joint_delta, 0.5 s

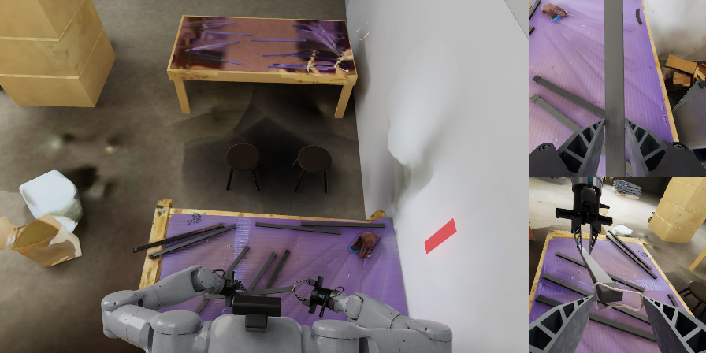R joints -73 -13 11 -102 20 -31 5, 251 -153 319, 37 81 -45, 92 -28 26, 46. L joints 65 -37 -12 -94 -18 5 -29, 244 64 218, 2 -67 -74, -100 -2 0, 20. Camera -83 -2 1643, 55 0 -84, 4 -100 3

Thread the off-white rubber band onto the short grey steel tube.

R498487498501494510494490 L500500500500500500500480
